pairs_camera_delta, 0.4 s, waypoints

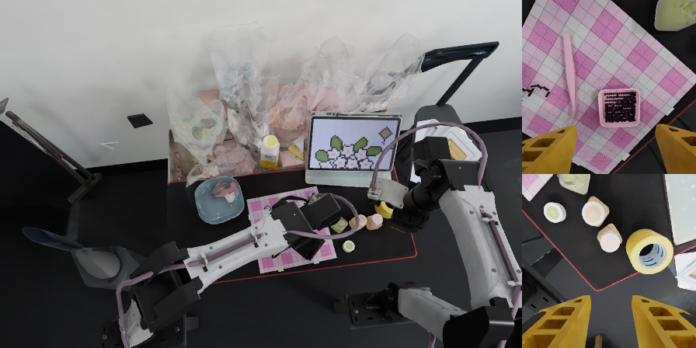R 333 95 753, 2 38 93, 42 -84 33, 35. L 95 157 813, 15 25 96, 76 59 -27, 68. Camera 882, -1 -39 -92

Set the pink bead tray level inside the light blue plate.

R: position x=+1 y=-3 z=+0 rotation rx=-0.4 ry=-0.1 rz=-0.2 grip=+1 | L: position x=+11 y=+0 z=+11 rotation rx=+0.9 ry=+0.5 rz=-0.7 grip=+1
